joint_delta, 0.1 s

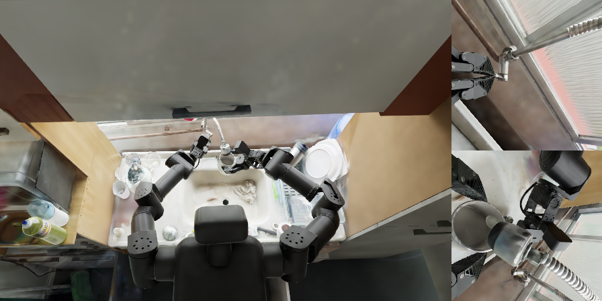R joints -54 -45 63 -100 -49 36 22, 530 -31 313, 33 71 -62, 91 -42 1, 86. L joints -55 17 -69 -53 43 17 9, 720 60 217, 81 -29 -52, -48 -84 -27, 0. Camera -101 -3 1561, 48 -3 -88, -3 -100 1

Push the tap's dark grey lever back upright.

R500500500500500500500459 L488493502500503509499500
